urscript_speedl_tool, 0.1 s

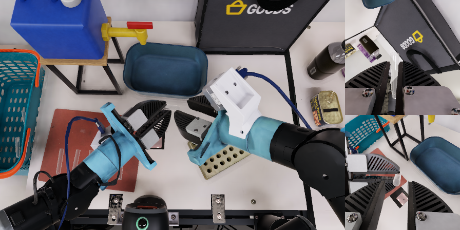R 30 442 136, -67 61 42, 66 23 71, 29. L -21 491 154, 66 22 72, -47 -63 62, 9. Camera 849, 0 96 28, 100 0 0

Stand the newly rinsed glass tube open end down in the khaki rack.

speedl(in_tool([0.000, 0.000, 0.000, 0.00, 0.00, 0.00]), a=5) # right
rq_move(175) # right
speedl(in_tool([0.001, 0.004, -0.003, 0.00, 0.00, 0.00]), a=5) # left
rq_move(255) # left
